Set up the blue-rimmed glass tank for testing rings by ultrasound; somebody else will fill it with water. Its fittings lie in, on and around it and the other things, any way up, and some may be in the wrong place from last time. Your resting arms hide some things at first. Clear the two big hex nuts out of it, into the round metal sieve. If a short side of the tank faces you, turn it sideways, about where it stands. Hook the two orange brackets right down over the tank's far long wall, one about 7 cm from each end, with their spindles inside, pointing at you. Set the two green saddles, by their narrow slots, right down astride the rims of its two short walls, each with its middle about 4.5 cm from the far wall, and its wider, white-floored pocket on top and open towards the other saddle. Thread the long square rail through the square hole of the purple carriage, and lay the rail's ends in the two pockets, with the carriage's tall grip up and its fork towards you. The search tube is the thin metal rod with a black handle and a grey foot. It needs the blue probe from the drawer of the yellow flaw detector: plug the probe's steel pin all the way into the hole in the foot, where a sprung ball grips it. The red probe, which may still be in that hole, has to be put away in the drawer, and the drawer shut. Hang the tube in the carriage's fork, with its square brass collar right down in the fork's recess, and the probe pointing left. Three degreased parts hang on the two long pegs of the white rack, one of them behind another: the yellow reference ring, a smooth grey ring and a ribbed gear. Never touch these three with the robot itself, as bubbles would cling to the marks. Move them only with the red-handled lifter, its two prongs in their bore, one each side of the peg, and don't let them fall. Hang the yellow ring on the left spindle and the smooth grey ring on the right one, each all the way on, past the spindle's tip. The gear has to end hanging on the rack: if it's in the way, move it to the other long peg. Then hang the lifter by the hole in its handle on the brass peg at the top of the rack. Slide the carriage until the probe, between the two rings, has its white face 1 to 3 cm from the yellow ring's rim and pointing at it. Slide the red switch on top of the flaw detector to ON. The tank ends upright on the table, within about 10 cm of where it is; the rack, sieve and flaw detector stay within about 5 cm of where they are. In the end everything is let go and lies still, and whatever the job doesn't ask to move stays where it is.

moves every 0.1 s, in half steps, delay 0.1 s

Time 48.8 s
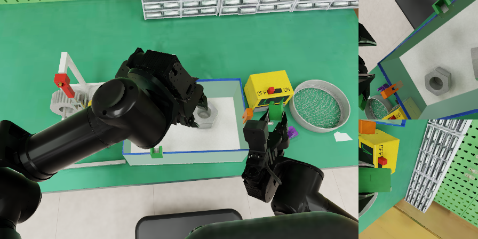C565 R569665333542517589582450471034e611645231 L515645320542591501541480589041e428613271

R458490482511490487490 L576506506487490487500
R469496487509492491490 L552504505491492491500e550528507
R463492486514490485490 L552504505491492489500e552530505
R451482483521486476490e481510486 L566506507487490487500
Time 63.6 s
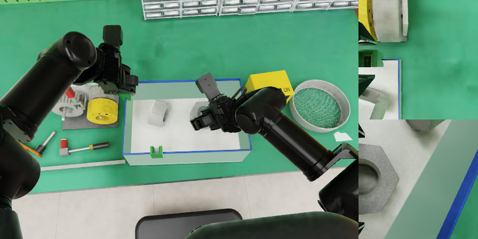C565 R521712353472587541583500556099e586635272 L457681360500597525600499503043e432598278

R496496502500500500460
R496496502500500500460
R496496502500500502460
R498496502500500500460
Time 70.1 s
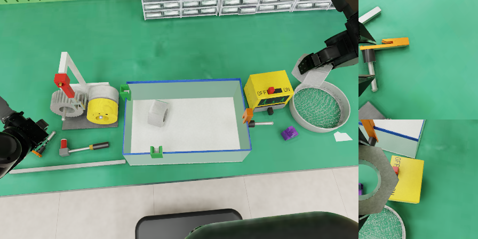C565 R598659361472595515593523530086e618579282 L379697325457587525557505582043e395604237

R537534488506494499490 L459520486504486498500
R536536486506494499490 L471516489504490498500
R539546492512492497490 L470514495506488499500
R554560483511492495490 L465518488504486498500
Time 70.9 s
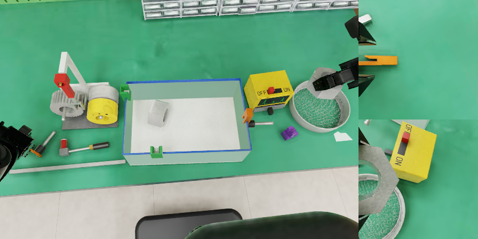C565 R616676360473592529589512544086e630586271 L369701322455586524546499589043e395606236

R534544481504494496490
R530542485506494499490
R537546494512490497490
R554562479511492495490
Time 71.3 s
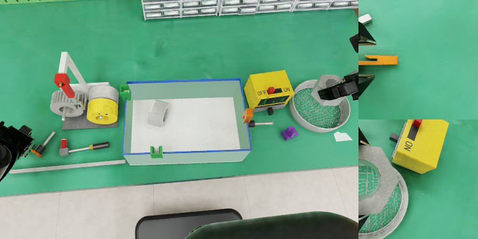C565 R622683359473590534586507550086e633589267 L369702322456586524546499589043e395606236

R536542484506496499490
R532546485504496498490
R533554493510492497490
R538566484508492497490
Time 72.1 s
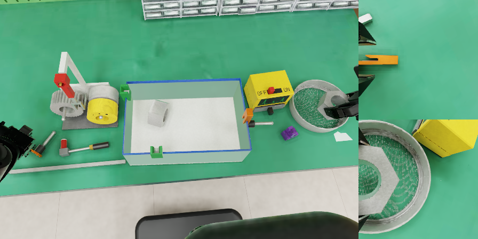C565 R633702357472587542583500555086e631600266 L369702322456586524546499589043e395606236

R499532494
R496528496
R494526495
R494522497
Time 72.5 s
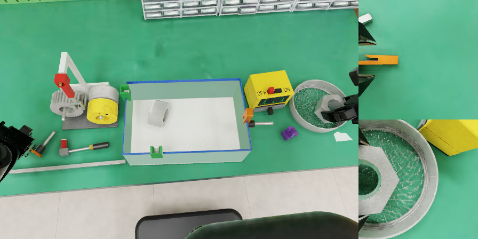C565 R633707356473587542583500556086e628604267 L369702322456586524546499589043e395606236

R494514497
R494512497
R496514500
R496518498
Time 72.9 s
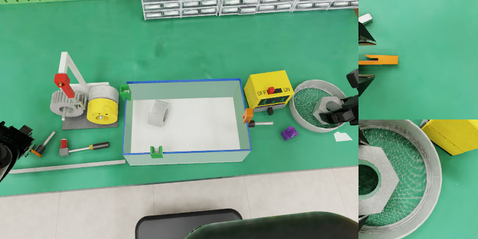C565 R633710356473587541583500556086e627606268 L369702322456586524546499589043e395606236

R494514497
R494508497
R494504499
R494502499
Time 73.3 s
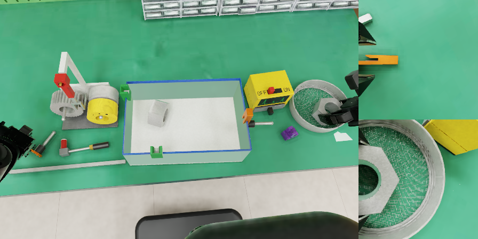C565 R633711356473587541583500556086e625608269 L369702322456586524546499589043e395606236

R494502499
R494502499
R496502500
hold
hold
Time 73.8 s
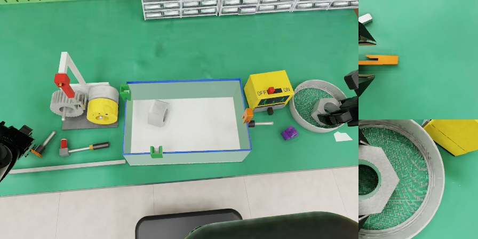C565 R633712356472587541583500556086e625608269 L369702322456586524546499589043e395606236

hold
R500500500500500500521
R500500500500500500521
R510468485500500500519
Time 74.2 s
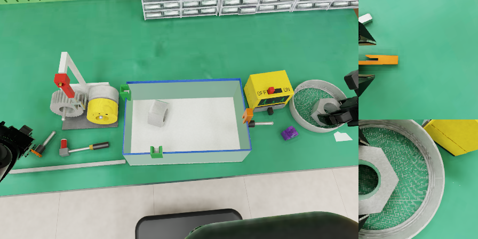C565 R633711356472587541583500556100e627606267 L369702322456586524546499589043e395606236

R519438472500500500507
R503420470502490498460
R467424470502480498460
R440442482502476500460
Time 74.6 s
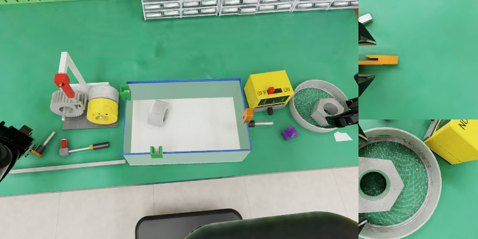C565 R630699350469587538578500562079e635597261 L369702322456586524546499589043e395606236

R439458490502476500472
R435470489500474500485
R458480494500484500493
R460480496502486500500
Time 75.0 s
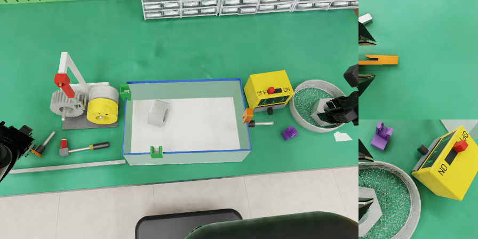C565 R618692348463587533567500574051e638592258 L369702322456586524546499589043e395606236

R449478489500480500500
R433472489500474500500
R458480494502484500500
R460480494502486500500e503502494
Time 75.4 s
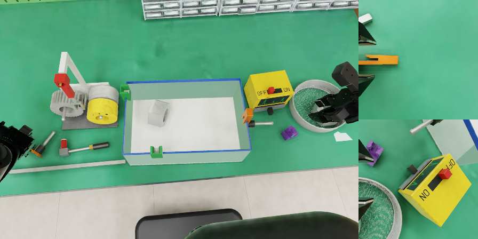C565 R607688346459586528556500583051e638590258 L369702322456586524546499589043e395606236

R449478489500480498500
R431474489500476500500
R457484492500484500500
R456478496502484500500
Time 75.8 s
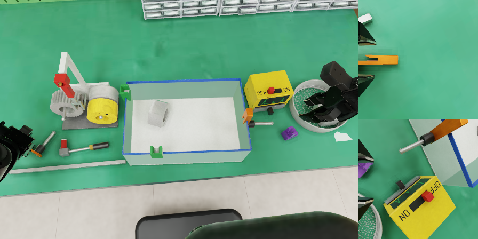C565 R597684344456587522545500589051e638590259 L369702322456586524546499589043e395606236

R444476492500478500500
R431470491500474500500
R454480495502484500500
R456480496502484500500
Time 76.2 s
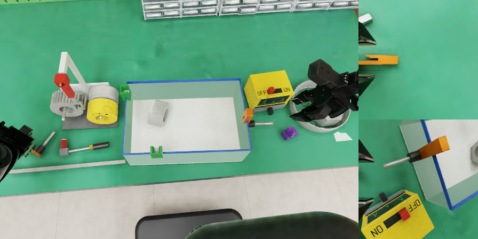C565 R586679342452587516532500595051e637589261 L369702322456586524546499589043e395606236

R446478493500478498500
R429472491500474500500
R454480495502484500500
R456480496502484500500
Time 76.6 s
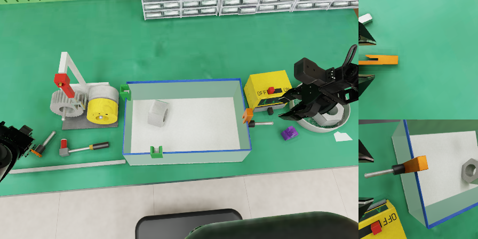C565 R574675340451587508516500599051e635588265 L369702322456586524546499589043e395606236

R450478493500482498500
R446478495500480500500e486506517
R458482496502484500500e489508513
R474494495500492500500
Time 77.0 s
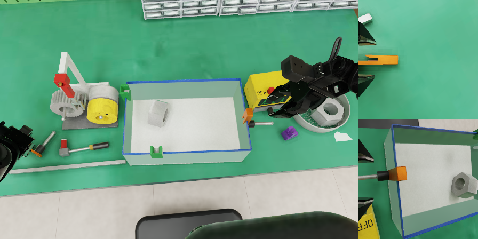C565 R566671339450587503506499600051e633588267 L369702322456586524546499589043e395606236

R479494494500492500500
R478492496500492500500
R480490498500492500500
R482492498502494498500
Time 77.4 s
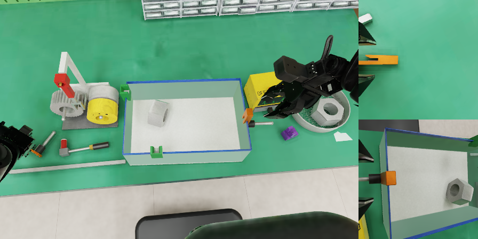C565 R562670338450587500500501600051e632588269 L369702322456586524546499589043e395606236

R486492501502494498500
R486492501502494500500
R486492501502494500500
R488494499
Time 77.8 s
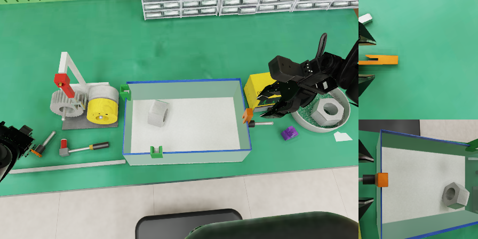C565 R559669338450587499497500600051e631588270 L369702322456586524546499589043e395606236

R492496499
hold
hold
hold
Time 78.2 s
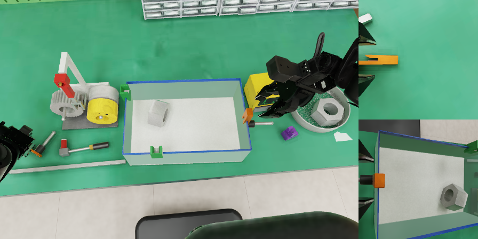C565 R558668337450587498496499600051e630589271 L369702322456586524546499589043e395606236

R486524503
R474548501498502498500
R475552493
R481542494
R484534496
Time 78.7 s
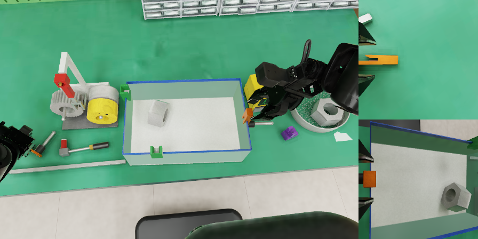C565 R553676338451587499497499600051e627591274 L369702322456586524546499589043e395606236

R484532496
R490520497
R498510496
R502504498500500498460
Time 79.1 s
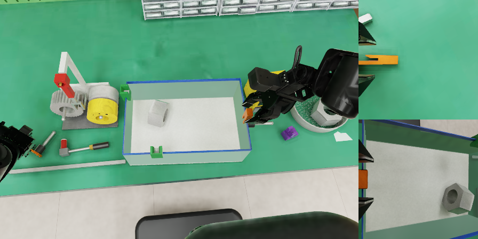C565 R551680338451587498496500600051e625593275 L369702322456586524546499589043e395606236

R502504498500500498460
R500502498500500500462
R500502500500500500476
R500502500500500500476
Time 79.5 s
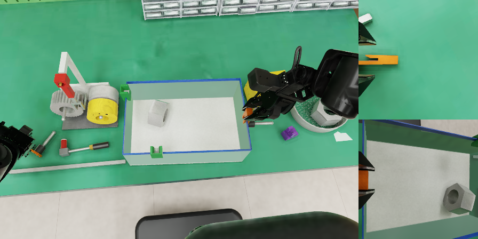C565 R551680338452588498497500600026e625593275 L369702322456586524546499589043e395606236

R500500500500500500475
R500486500
R500470500
R502458500
R504452502
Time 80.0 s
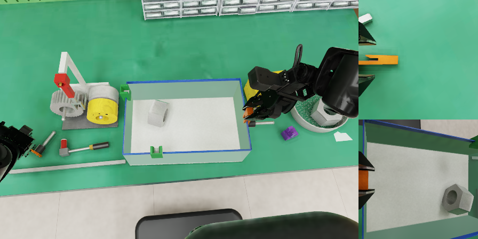C565 R551676337452588498496500600026e626591275 L369702322456586524546499589043e395606236

R508448503
R510448505
R510454505
R508464503
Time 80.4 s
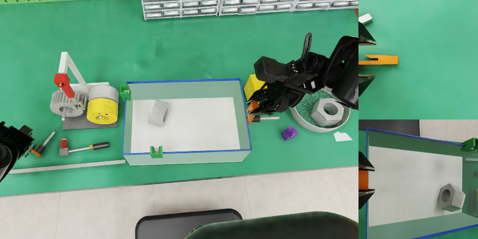C565 R553667337452588498496500600026e628588273 L369702322456586524546499589043e395606236

R508472503
R506476503e507502493
R506478503
R504484498
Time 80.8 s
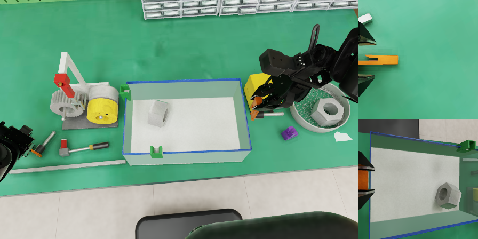C565 R554662338452588499496500600026e629587272 L369702322456586524546499589043e395606236

R506486499
R506482501
R506480503
R504486502
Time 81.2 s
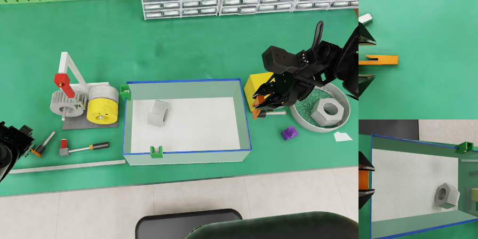C565 R555660337452588498496500600026e630586271 L369702322456586524546499589043e395606236

R502492502
R500496500
hold
hold
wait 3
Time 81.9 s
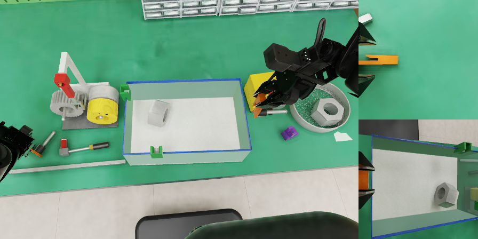C565 R555659338452588498496500600026e630586271 L369702322456586524546499589043e395606236

R495490510500512500490
R488480519500524500490
R479472526502530500490
R475472528502534500490
R475478528502534500490
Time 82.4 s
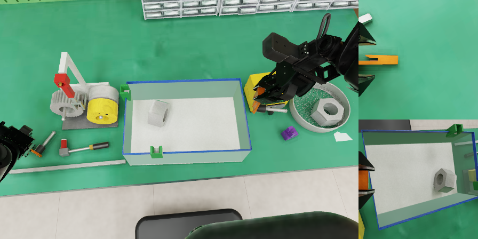C565 R553655343453588510520500598026e628585273 L369702322456586524546499589043e395606236

R475482528500534502490
R475490528500534502490
R479494530500536500490
R477496526500536500490
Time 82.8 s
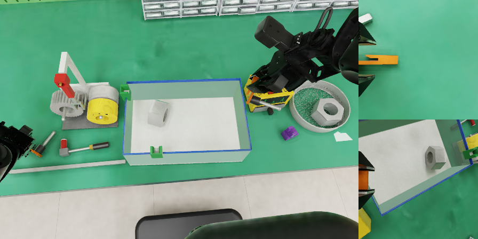C565 R549652349457588523546499589026e624586277 L369702322456586524546499589043e395606236

R475498528500534502490
R475502526500534502490
R477504526498536502490e466536523
R477504526498534502490e464536520
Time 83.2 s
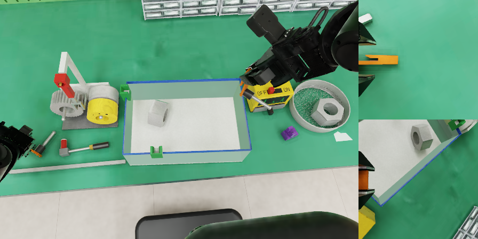C565 R545651355465587534568499573026e618590281 L369702322456586524546499589043e395606236

R475506526498534502490
R475510526498536502490
R475512526500536502490
R477518524500536502490
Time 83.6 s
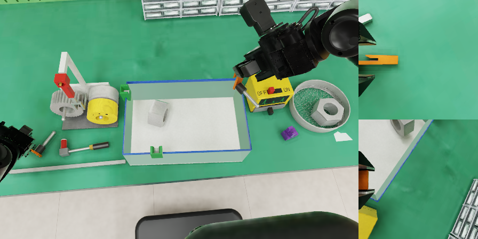C565 R541651361475587543585499552026e611595285 L369702322456586524546499589043e395606236

R477524524498536502490
R477534524498536500490
R477542524498534500490
R478552518498528502490
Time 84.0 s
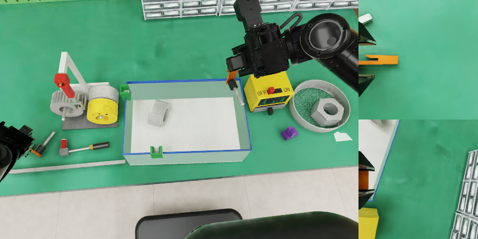C565 R538656368487587548596499528026e604601287 L369702322456586524546499589043e395606236

R485554513498522500490
R489548507498518500490
R489538505498514500490
R494524503498508498490
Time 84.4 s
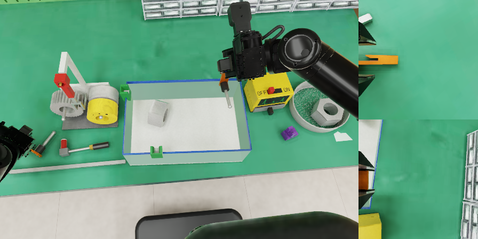C565 R535664370493587549599501514026e599606288 L369702322456586524546499589043e395606236

R496520504500506498490
R498520504500508500490
R496522502498508500490
R496520502500506498490
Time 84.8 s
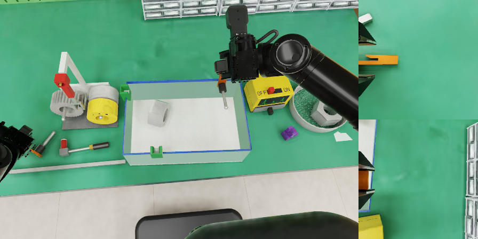C565 R535667371495587549600501509026e597608288 L369702322456586524546499589043e395606236

R496518502500506498490
R496520502498506500490
R496518502500506500490
R498512500
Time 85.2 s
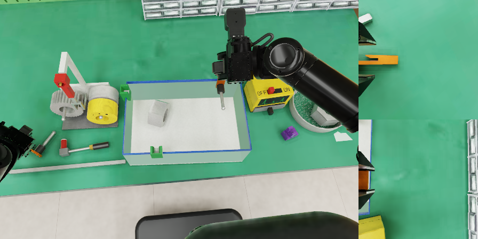C565 R534670373497587550600501504026e595609288 L369702322456586524546499589043e395606236

R498508496
R498504498
R498504498
R498504498
R498504498
hold
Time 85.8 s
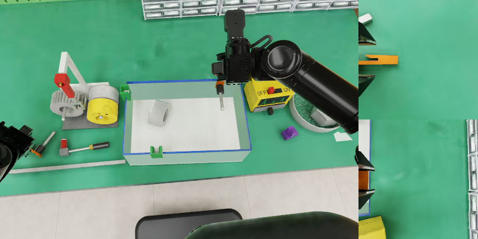C565 R534671372498587550600500504026e594610288 L369702322456586524546499589043e395606236

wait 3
R499512508
R498522516502500498490
R499518512
R497514506
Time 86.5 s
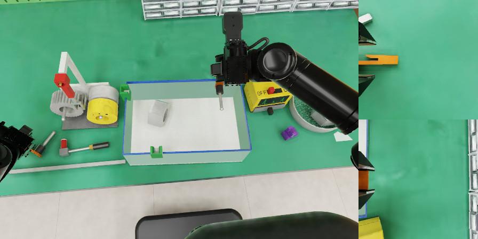C565 R534674374499586550600499504026e593610288 L369702322456586524546499589043e395606236

R500516504
R500516502
R500514502
R500514502
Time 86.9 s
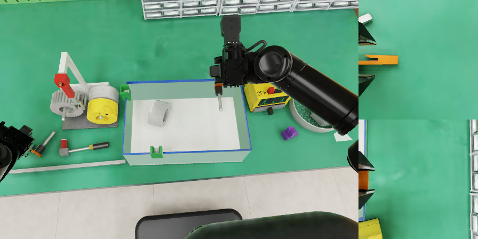C565 R534677374499586551600499504026e591611288 L369702322456586524546499589043e395606236

R502512502
R502514500
R500514500
R500510500
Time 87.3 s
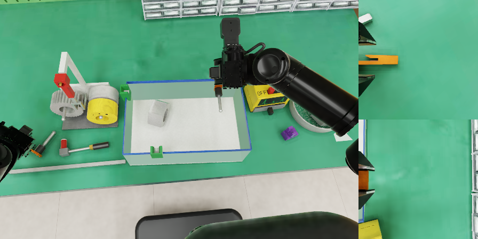C565 R534679375499586551600499504026e591612288 L369702322456586524546499589043e395606236

hold
hold
hold
R500500500500500500520
